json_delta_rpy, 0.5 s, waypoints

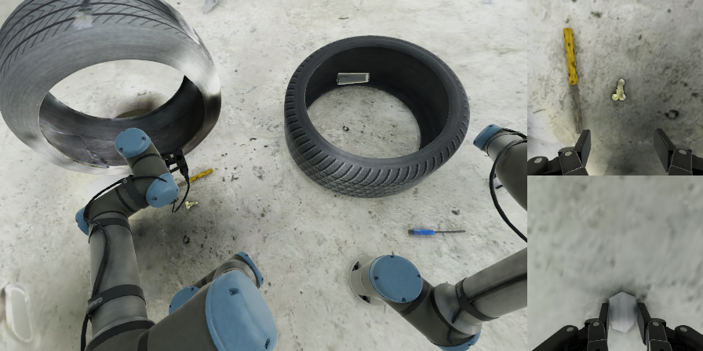R 259 -815 15, 0 1 -100, 98 18 0, 33. L 376 341 171, -2 8 -100, -96 -28 0, 70. Camera 12 2 994, 40 2 -92, -14 -99 -9

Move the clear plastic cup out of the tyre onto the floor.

{"right": {"position": {"x": 3.1, "y": 37.9, "z": 80.6}, "rotation": {"roll": 7.3, "pitch": -4.6, "yaw": -1.8}, "grip": 0.75}, "left": {"position": {"x": -0.2, "y": 0.0, "z": -0.1}, "grip": 0.80}}
